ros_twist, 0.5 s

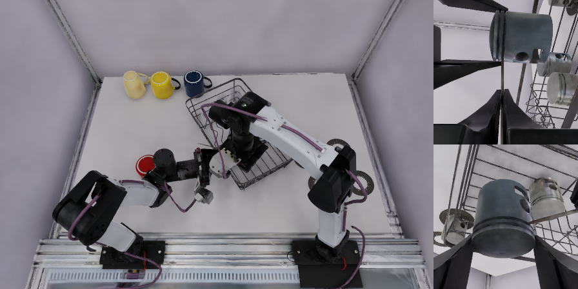R 264 -64 195, 1 -1 -100, 63 78 0, 58. L 259 13 186, 17 -99 -1, -12 -1 -99, 1. Camera -156 7 954, 51 3 -86, 0 -100 -3

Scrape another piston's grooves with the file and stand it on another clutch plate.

right_twist: {linear: {x: 0.033, y: -0.020, z: 0.000}, angular: {x: -0.01, y: 0.01, z: 0.25}}
right_gripper: {position: 0.017}
left_twist: {linear: {x: 0.021, y: 0.020, z: -0.001}, angular: {x: -0.01, y: 0.01, z: 0.08}}
left_gripper: {position: 0.000}
